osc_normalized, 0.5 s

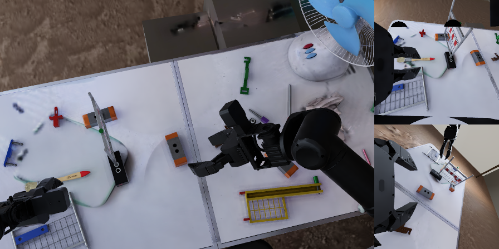R 400 -93 96, 29 63 -72, 56 -72 -41, 107. L 431 284 76, 36 -24 -90, -92 10 -39, 30. Camera 150 21 1112, 32 -11 -94, -33 -94 0

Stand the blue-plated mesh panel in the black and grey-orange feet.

[0.000, 0.000, 0.000, 0.000, 0.000, 0.000, -0.99, -0.094, 0.112, -0.064, 0.143, 0.280, 0.162, 0.45]
